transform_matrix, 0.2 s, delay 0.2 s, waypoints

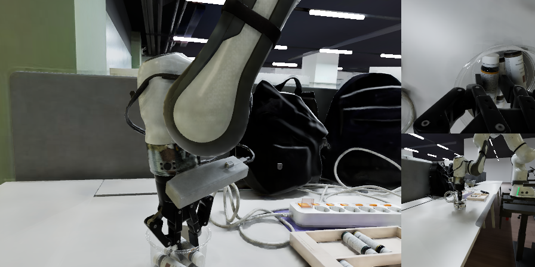R 456 315 38, 7 -16 -98, -43 89 -17, 31. Camera 42 381 311, 97 -20 -13, -20 -98 4
matrix: -0.900 -0.431 0.072 0.456 -0.437 0.885 -0.159 0.315 0.004 -0.174 -0.985 0.038; gripper: 0.031

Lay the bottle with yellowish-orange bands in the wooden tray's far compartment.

matrix: -0.901 -0.427 0.074 0.454 -0.433 0.889 -0.150 0.316 -0.002 -0.167 -0.986 0.045; gripper: 0.000
